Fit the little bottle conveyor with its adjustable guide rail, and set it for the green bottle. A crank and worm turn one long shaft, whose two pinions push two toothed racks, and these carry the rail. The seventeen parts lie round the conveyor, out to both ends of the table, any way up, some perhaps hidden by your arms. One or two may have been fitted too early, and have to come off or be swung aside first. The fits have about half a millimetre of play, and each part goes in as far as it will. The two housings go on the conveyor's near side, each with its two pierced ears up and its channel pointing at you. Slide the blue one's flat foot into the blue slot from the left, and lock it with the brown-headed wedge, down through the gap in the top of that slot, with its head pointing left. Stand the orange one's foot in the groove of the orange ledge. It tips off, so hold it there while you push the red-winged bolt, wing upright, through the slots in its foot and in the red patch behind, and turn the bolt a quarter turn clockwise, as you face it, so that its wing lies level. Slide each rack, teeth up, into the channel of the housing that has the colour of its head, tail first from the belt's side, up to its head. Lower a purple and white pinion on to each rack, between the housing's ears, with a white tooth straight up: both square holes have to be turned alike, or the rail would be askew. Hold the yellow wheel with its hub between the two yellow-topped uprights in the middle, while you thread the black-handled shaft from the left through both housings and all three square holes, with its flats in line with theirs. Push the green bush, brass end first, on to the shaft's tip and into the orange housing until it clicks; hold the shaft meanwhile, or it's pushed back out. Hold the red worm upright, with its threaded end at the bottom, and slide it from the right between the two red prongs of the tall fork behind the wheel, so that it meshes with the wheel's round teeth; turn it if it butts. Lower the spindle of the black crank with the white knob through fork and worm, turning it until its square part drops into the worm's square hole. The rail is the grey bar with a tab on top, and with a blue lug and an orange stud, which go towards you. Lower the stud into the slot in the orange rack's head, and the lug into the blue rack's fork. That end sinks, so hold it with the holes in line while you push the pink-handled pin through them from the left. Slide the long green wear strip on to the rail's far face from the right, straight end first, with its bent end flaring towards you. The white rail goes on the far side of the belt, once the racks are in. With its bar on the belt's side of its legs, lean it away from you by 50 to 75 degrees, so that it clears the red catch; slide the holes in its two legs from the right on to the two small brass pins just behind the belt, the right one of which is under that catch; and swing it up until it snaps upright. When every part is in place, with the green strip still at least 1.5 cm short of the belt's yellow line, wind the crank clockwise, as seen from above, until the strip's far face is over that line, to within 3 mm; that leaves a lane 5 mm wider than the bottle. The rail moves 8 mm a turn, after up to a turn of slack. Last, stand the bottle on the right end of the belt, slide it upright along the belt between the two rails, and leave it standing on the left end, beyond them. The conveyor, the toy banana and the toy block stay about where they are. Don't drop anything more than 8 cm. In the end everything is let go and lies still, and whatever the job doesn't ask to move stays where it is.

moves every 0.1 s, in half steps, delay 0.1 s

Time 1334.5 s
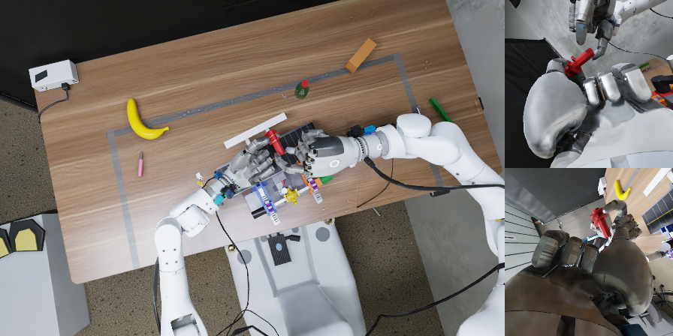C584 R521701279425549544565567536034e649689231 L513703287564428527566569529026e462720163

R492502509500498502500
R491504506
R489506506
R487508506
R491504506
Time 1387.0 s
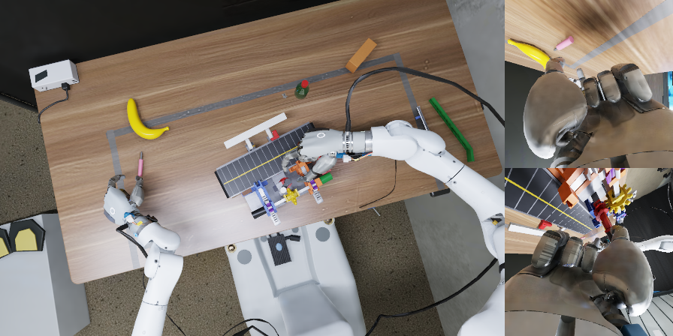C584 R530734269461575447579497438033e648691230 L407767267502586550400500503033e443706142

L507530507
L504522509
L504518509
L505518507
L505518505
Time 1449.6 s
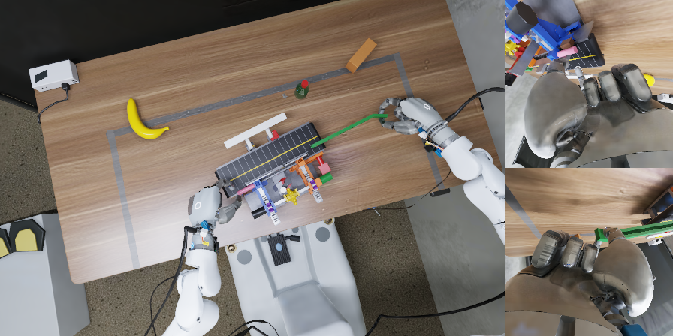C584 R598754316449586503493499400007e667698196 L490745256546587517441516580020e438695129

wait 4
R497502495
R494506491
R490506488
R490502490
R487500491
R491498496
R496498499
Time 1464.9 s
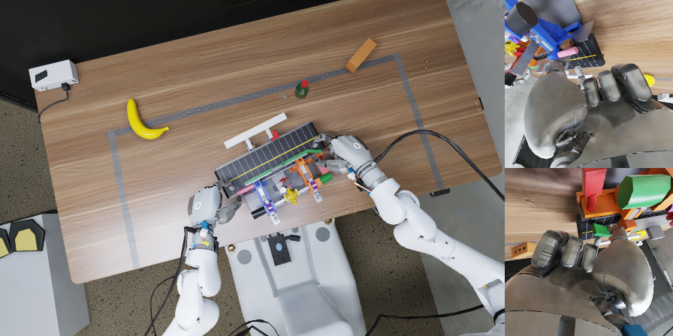C584 R550749287448585502493498400026e658711194 L490745256546587517441516580020e438695129

R517490507
R511504506
R509504506
R509504506
R509502508
R509502508
R509502508
R509504506
R509504506
R509502506
R509502506
R509502506
R507502505 L494510497506504489493
R507502507 L489518492513508476493
R505502505 L477542479509508473491
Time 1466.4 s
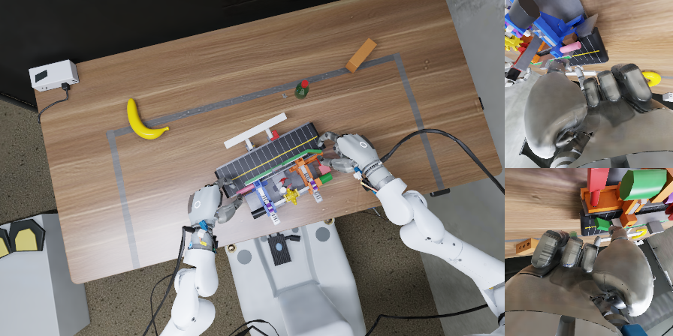C584 R552747287448585503493499400026e660709193 L491743257551584520445514582017e439695127

R505500505 L479556470506508471495
R505500505 L483548481504506478490
R505500505 L488542490500502488493
R505500505 L496526497501500492500
R506500503 L498512502
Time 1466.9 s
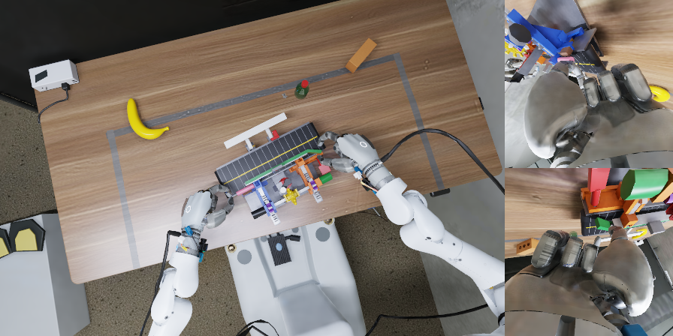C584 R552748287448585503493499400026e660709193 L488752253566572521453518586000e442696119

R506502503 L497510504
R504502503 L499512504
L501512504
L501510504
L501504504
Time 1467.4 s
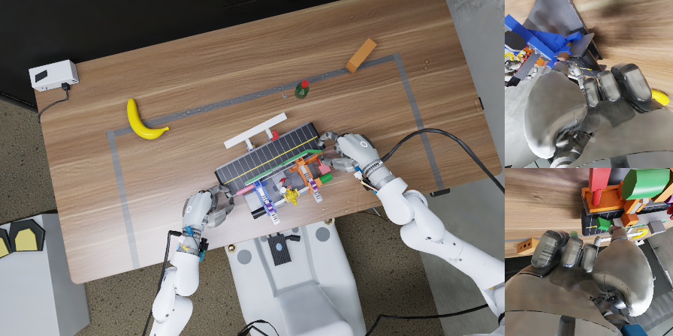C584 R552748288448586503493499400026e660709193 L488755254567571521453518586000e443699119

hold
L500496502
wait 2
L503496505
L509494508
L509494508
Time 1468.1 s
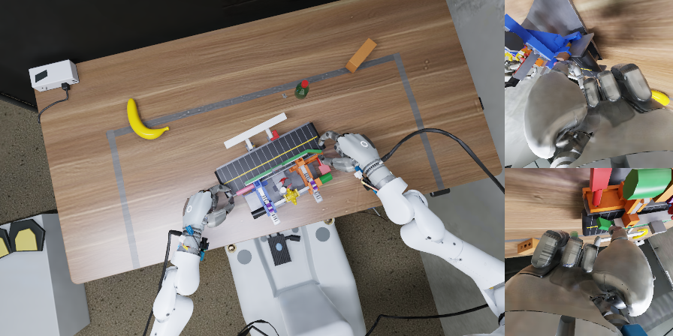C584 R552748288448586503492499400026e660709193 L488755254567571521453518586000e443699120

L509494508
L507498505
L509498506
L509498506
L509496506
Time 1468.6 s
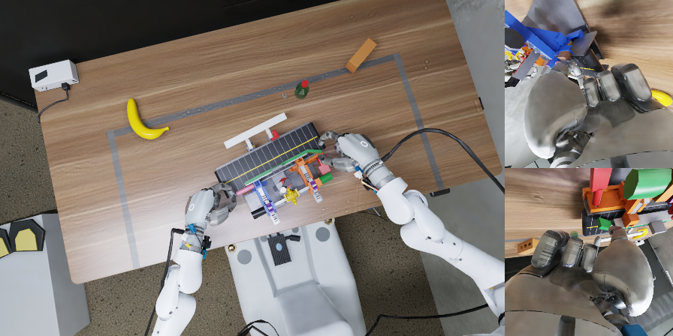C584 R552748288448586503492499400026e660709193 L490755255567571522453518586000e443700121

L509498506
L507498503
L506498503
L506496501
L504496501
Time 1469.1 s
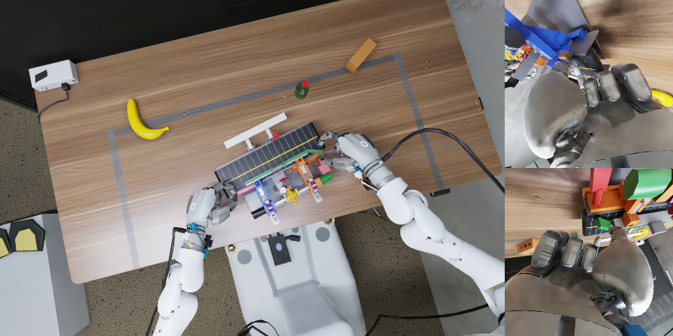C584 R552748288448586503492499400026e660709193 L491755256567571522453518586000e443700122

L504498501
L504498501
L504498501
L504498501
L504498501
L504498501
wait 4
L480480490
L455460479
L446472506491504496515
L457504533479510492515
L455494556485506493512
L452478580491504494518
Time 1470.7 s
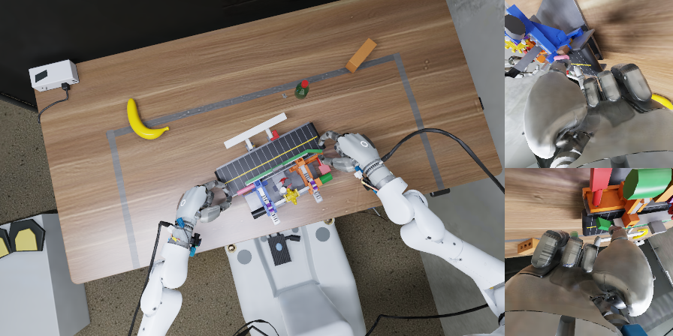C584 R552748288448586503492499400026e660709193 L484752257572568512459529586012e441698125

L466490583488506490517
L467492589486506489509
L465484599488504490517
L469486598488504488517
L474490595488504488509
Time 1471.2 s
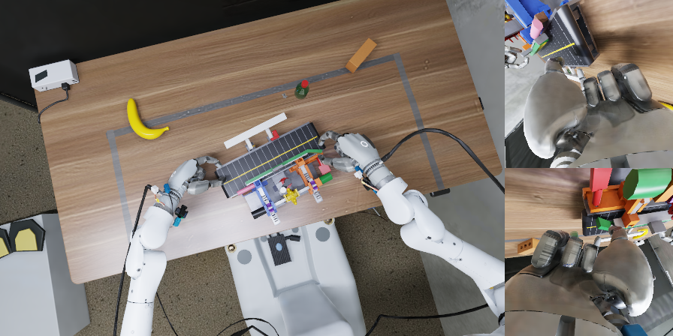C584 R552748288448586503492499400026e660709193 L478755272579562496469546583039e442703147

L482492592488506488518
L490494584488506490517
L496494573490504490509
L497492560493502493500
L496494542497500495500
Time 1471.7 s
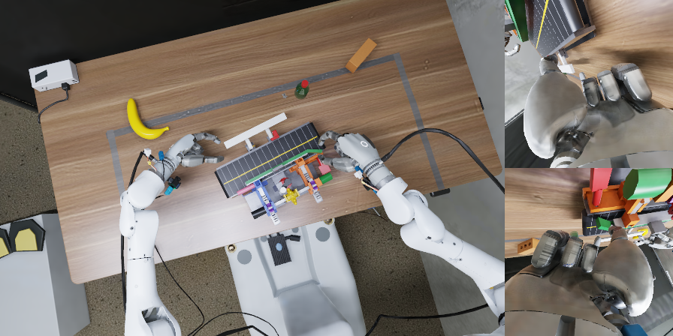C584 R552748288448586503492499400026e660709193 L476758288583553483478559578060e447704171

L506498523
L513506509498500498500
L514512501
L510512500
L508510501
